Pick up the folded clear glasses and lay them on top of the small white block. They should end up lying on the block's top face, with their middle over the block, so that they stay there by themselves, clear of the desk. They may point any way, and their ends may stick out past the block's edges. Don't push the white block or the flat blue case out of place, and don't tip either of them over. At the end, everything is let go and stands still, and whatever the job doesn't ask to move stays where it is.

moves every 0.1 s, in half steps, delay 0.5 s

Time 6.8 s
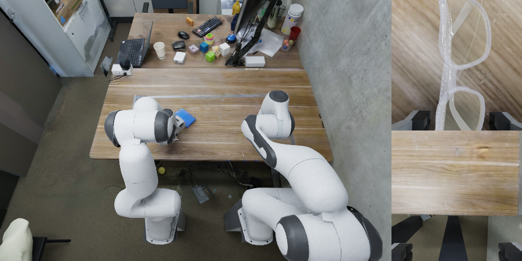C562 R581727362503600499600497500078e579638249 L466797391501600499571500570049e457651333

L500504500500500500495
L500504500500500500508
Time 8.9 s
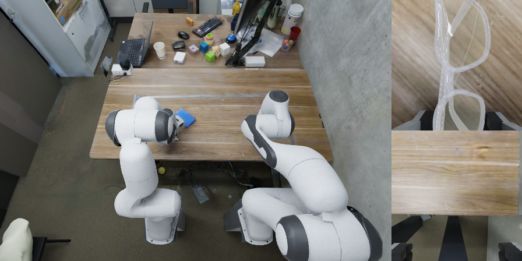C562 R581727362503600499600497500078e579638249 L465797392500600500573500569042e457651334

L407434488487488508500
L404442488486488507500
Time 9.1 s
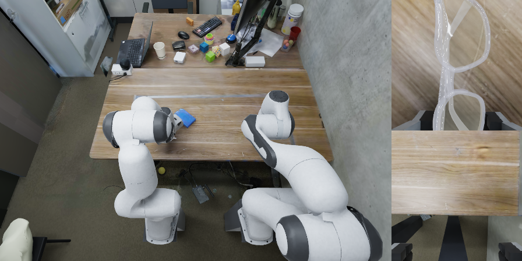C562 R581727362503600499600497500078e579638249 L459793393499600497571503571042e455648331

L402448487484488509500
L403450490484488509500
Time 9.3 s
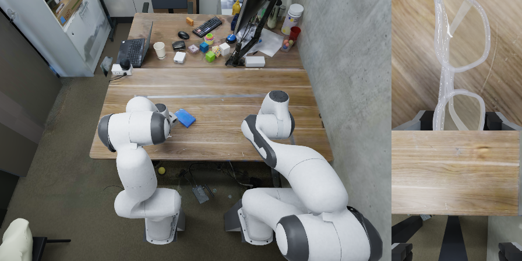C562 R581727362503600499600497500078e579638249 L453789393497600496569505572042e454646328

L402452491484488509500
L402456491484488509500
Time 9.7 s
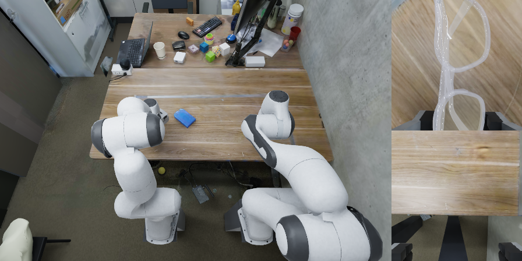C562 R581727362503600499600497500078e579638249 L438783393494599489563513577042e451644324

L401470493483486508500
L401476496484488506500
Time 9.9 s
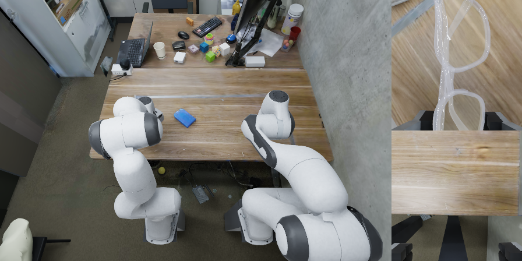C562 R581727362503600499600497500078e579638249 L432782392492599486561516578042e450644324

L399482496484488506500
L399484496481488507500
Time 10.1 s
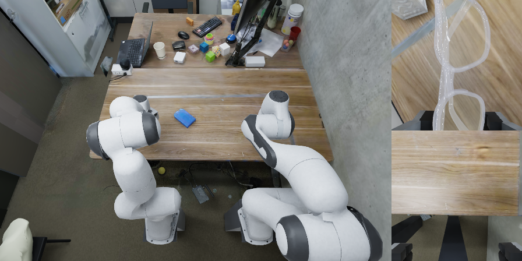C562 R581727362503600499600497500078e579638249 L425780392491598483558519579042e448644324

L406486496481488507500
L429484498485490504500
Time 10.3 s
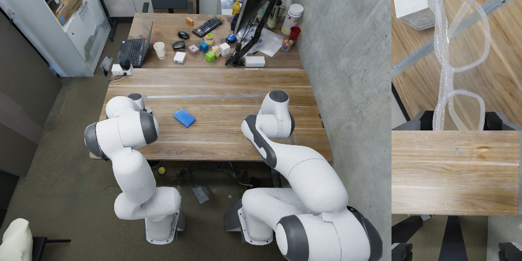C562 R581727362503600499600497500078e579638249 L418778392490597480554523581042e447644324

L441486498488492504500
L451486498489492502500
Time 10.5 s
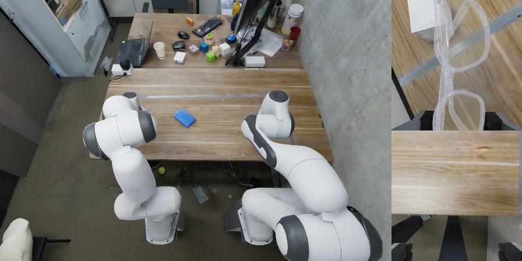C562 R581727362503600499600497500078e579638249 L409778392489596476551526582042e445646326

L453486497489492502500
L457484495489494502500
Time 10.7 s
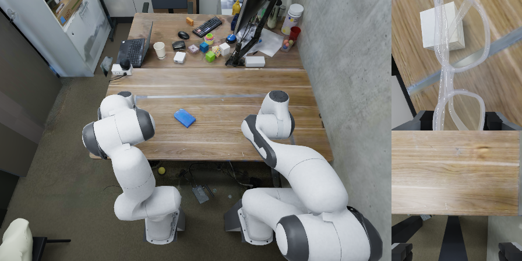C562 R581727362503600499600497500078e579638249 L404778392488596473549529582042e443647327

L462484496490494500500
L469482496490496500500
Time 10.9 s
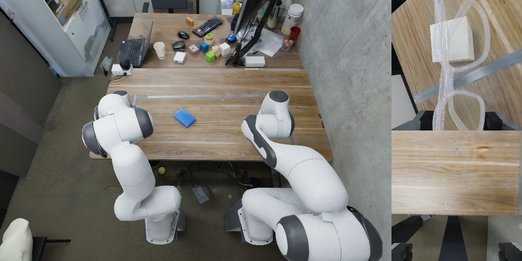C562 R581727362503600499600497500078e579638249 L398778392488595470546532583042e442649329

L473480494492496502500
L475480495493496500500
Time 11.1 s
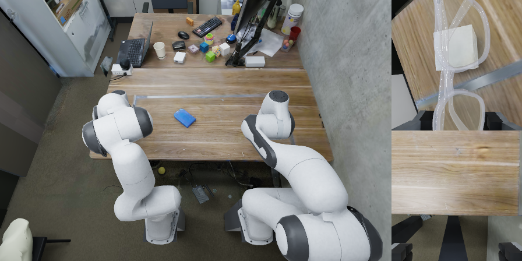C562 R581727362503600499600497500078e579638249 L395779392488594468545534583042e441650331

L476478493493496500500
L476478493493496500500
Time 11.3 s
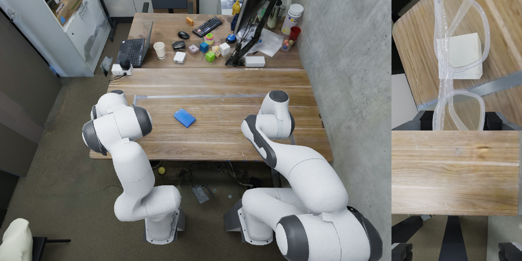C562 R581727362503600499600497500078e579638249 L391780392487593466543536583042e440652332

L483476493493496500500
L488476492494496498500
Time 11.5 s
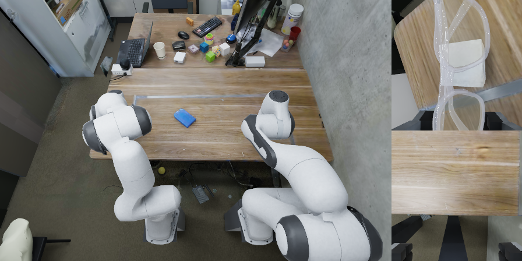C562 R581727362503600499600497500078e579638249 L389780392487593465542537583042e439653333

L493474493
L496474492
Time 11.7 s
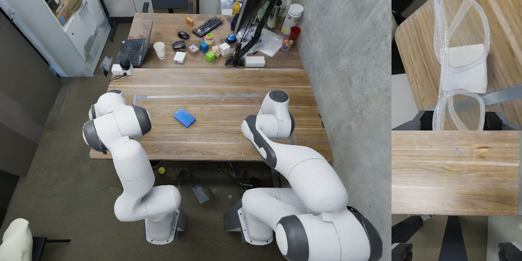C562 R581727362503600499600497500078e579638249 L388781392487593465542537583042e439653334

L496474492
L496474492
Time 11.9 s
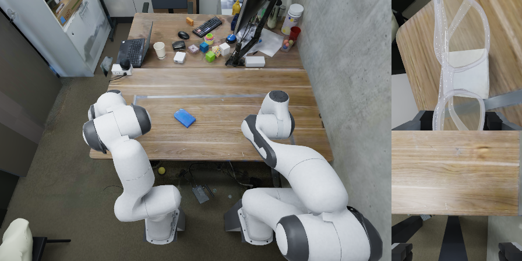C562 R581727362503600499600497500078e579638249 L387781392487592464541538583042e439654335

L497476493
L501480496
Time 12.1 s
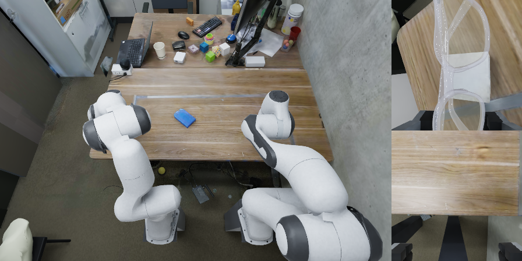C562 R581727362503600499600497500078e579638249 L386781392487592464541538583042e438654335

L505484496
L507488497
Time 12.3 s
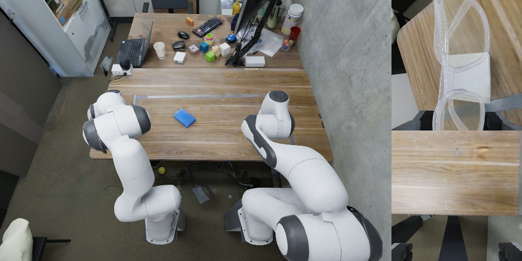C562 R581727362503600499600497500078e579638249 L386781392487592463541539583042e438654335

L507494497
L505500496
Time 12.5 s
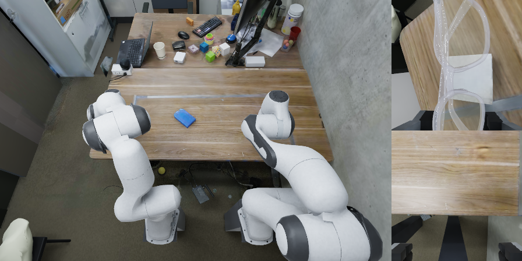C562 R581727362503600499600497500078e579638249 L385780392488592462540540582042e438654335

L504502493
L503504492
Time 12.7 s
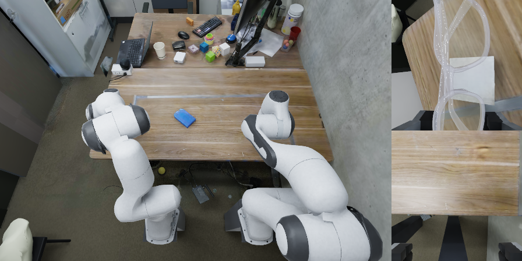C562 R581727362503600499600497500078e579638249 L385779392488592461540540582042e438654334

L502504494
hold
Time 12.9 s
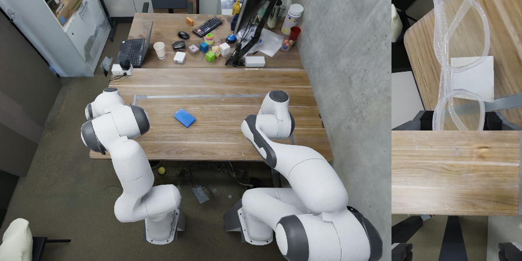C562 R581727362503600499600497500078e579638249 L385778392488592461540540582042e438653334

hold
hold
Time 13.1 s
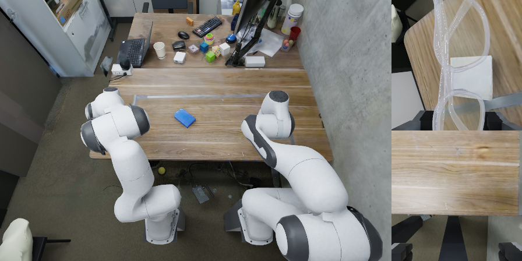C562 R581727362503600499600497500078e579638249 L385777392488592462541540582042e438653333

hold
hold
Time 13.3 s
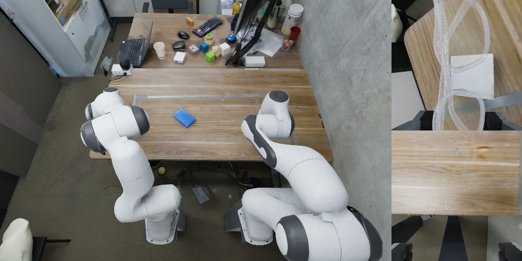C562 R581727362503600499600497500078e579638249 L386778392489591461541540582042e438653333

hold
hold
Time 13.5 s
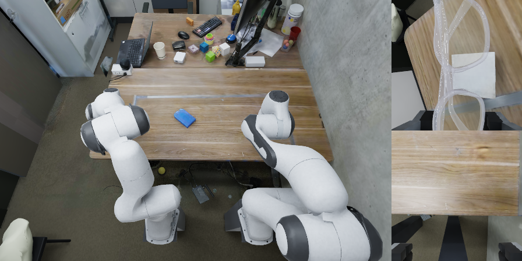C562 R581727362503600499600497500078e579638249 L386778391489591461541540582042e438653333

hold
L500512500
L503520499
L504526498
L503528499499498502500
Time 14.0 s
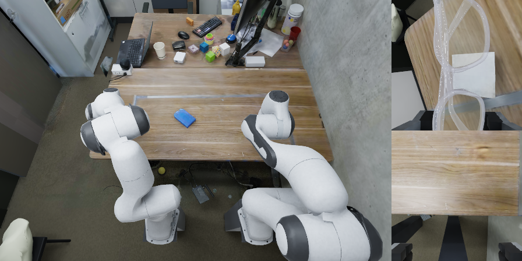C562 R581727362503600499600497500078e579638249 L386778391489591461541540582042e438653333

L502530501
L502532504
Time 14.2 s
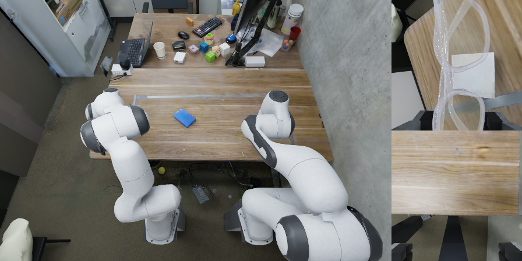C562 R581727362503600499600497500078e579638249 L386778391489592462541540582042e438653333

L502534504
L502532504
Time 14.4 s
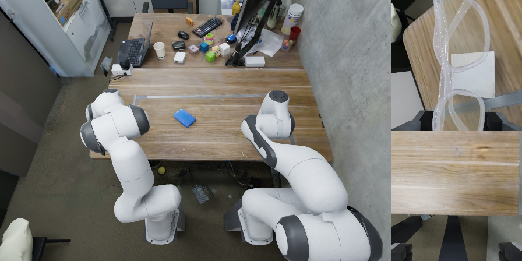C562 R581727362503600499600497500078e579638249 L386778391489592462541539582042e438653333

L501526506
L500520507
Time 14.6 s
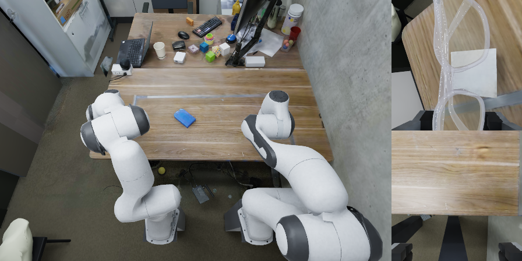C562 R581727362503600499600497500078e579638249 L386779390489592462541539583042e438653333

L502514508
L500512510
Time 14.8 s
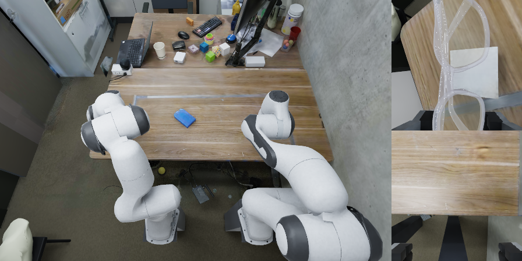C562 R581727362503600499600497500078e579638249 L387781390489592462541539583042e438653334

L500512510
L499512509
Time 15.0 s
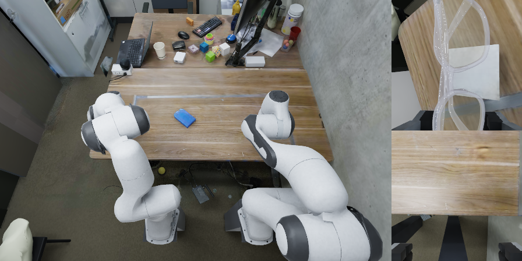C562 R581727362503600499600497500078e579638249 L387782390489592462541539583042e437654334

L497510508
L497506508
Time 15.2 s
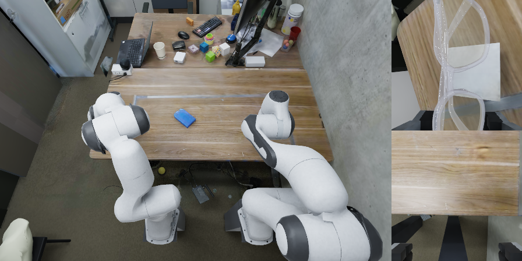C562 R581727362503600499600497500078e579638249 L387783390489592462541539583042e437654335

L497502508
L498500506
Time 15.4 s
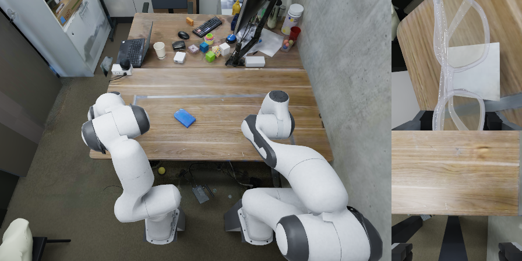C562 R581727362503600499600497500078e579638249 L387783390489592462540539583042e437654335

hold
hold
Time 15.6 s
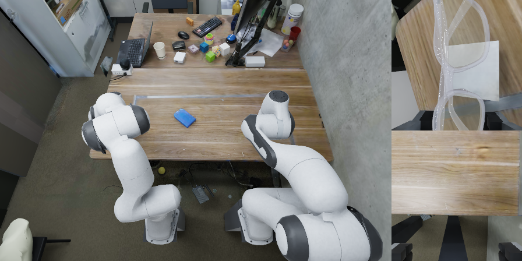C562 R581727362503600499600497500078e579638249 L387784390489592462540540583042e437655335

L502496497
L502498497
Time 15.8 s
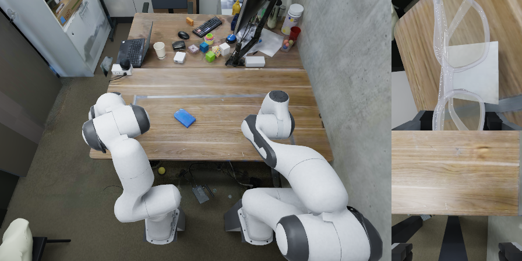C562 R581727362503600499600497500078e579638249 L387785391488592462540540583042e437655336

L502498497
L501498496
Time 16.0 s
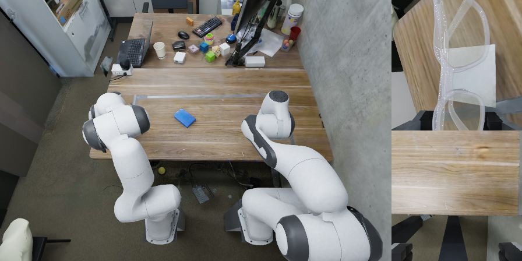C562 R581727362503600499600497500078e579638249 L387785391488592462540540583042e437656336

L501498496
L501498496
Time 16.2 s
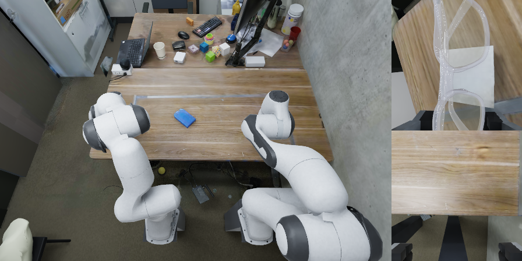C562 R581727362503600499600497500078e579638249 L387785391488592462540540583042e437656336

L501498496
L501498496497498501523
L501498496497498501523
L501498498500498500516
L500498500
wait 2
L506456516500500500506
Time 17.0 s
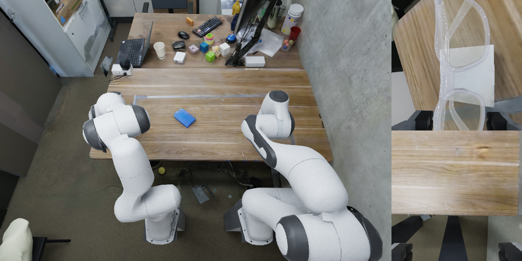C562 R581727362503600499600497500078e579638249 L387785391488591461540540583057e437656336

L511414529500500500506
L514374536500500500512
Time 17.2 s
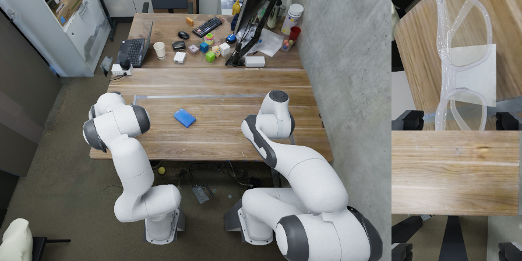C562 R581727362503600499600497500078e579638249 L387785391488591461539540583065e437656336

L514348533503500499509
L509382518503500499506
L504428505
L502472494
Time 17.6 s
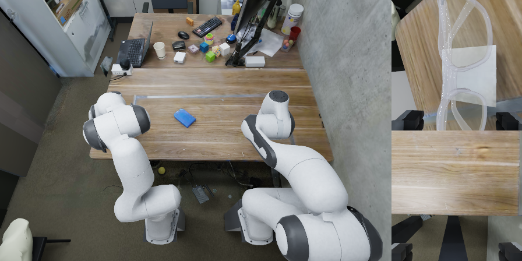C562 R581727362503600499600497500078e579638249 L387783391488591461539541582067e438655336

L500500493
L501508491
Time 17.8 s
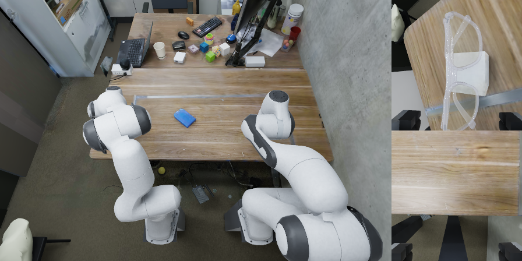C562 R581727362503600499600497500078e579638249 L388772396487591460539541582076e440652332

L500508493
L501506496
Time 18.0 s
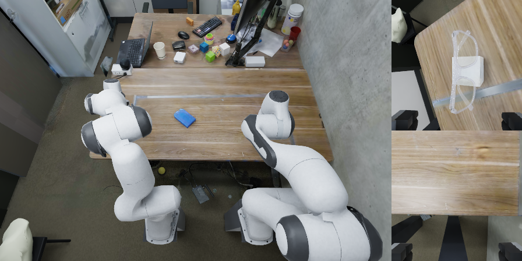C562 R581727362503600499600497500078e579638249 L389765397487591461539540583076e441649330

L499504497
hold
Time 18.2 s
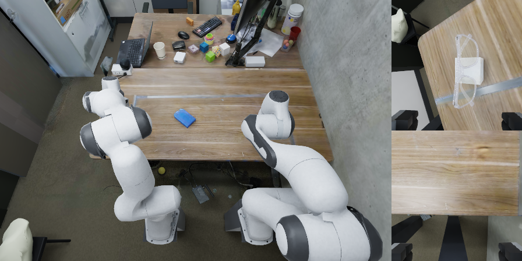C562 R581727362503600499600497500078e579638249 L389762397487592462538540583076e441648328

hold
hold
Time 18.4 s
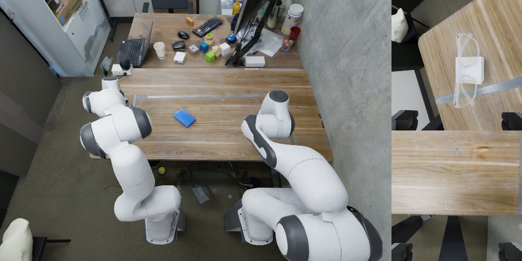C562 R581727362503600499600497500078e579638249 L389762397488591461538540583076e441648328

hold
hold
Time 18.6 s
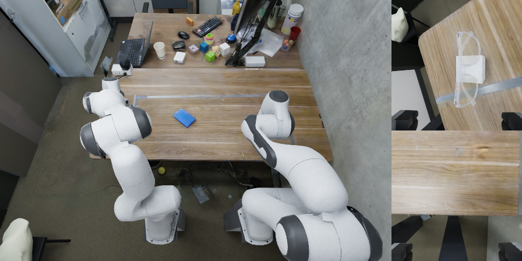C562 R581727362503600499600497500078e579638249 L389763396488591461538541583076e441648328

hold
hold
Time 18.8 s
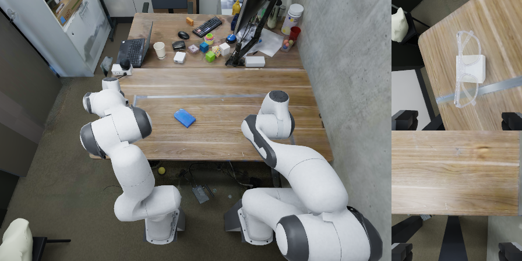C562 R581727362503600499600497500078e579638249 L389763396488591461539541583076e441648328

hold
hold
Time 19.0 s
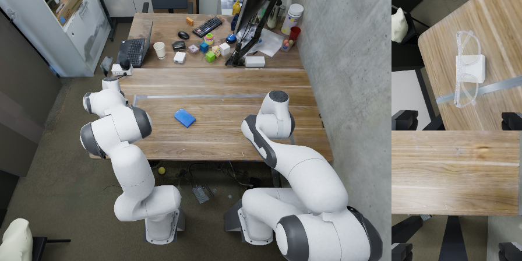C562 R581727362503600499600497500078e579638249 L389763396488591461539541583076e441648328

hold
hold
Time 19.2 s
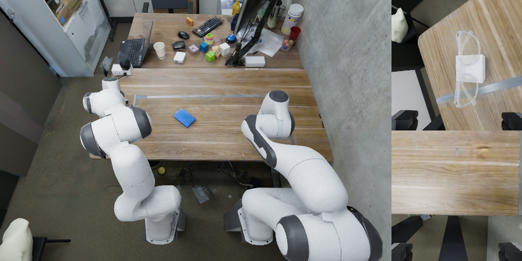C562 R581727362503600499600497500078e579638249 L389763396488591461539541582076e441648328

hold
hold
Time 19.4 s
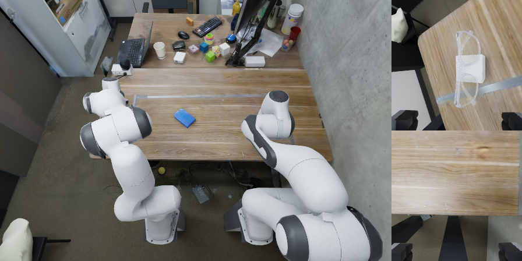C562 R581727362503600499600497500078e579638249 L389763396488591461539541582076e441648328

hold
hold
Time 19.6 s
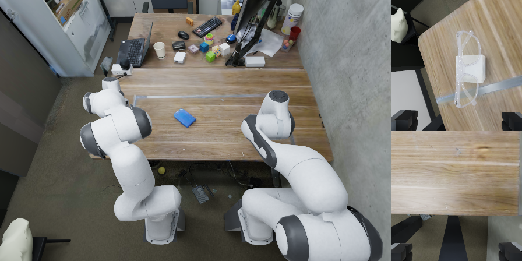C562 R581727362503600499600497500078e579638249 L389763396488591461539541582076e441648328

done
